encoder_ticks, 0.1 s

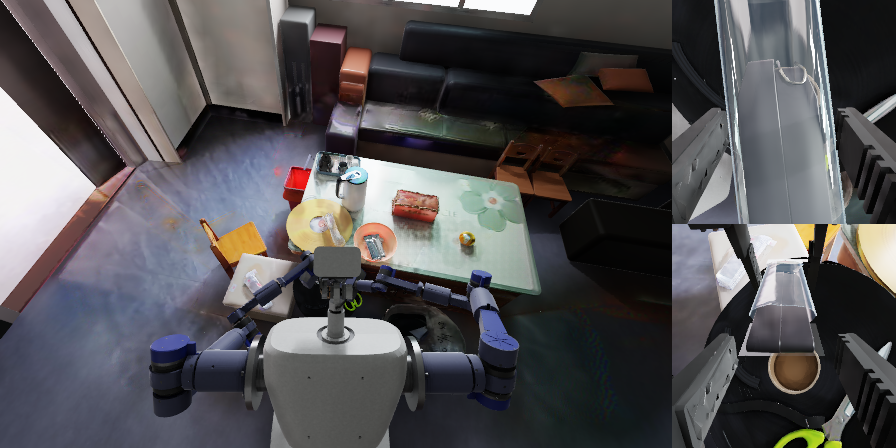R joints 2 71 5 -83 40 30 9, 456 -10 165, 36 64 -68, 89 -45 4, 43. L joints 4 102 -37 -56 -26 81 -108, 500 76 112, 9 -14 -99, 84 -52 15, 44. Camera -116 18 1504, 56 -2 -83, 0 -100 3
2069,2860,2108,1102,2501,2387,2149,43,2088,3212,1626,1416,1749,2973,824,44

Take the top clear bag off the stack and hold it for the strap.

2064,2863,2109,1107,2499,2379,2148,32,2086,3217,1628,1418,1751,2974,820,41
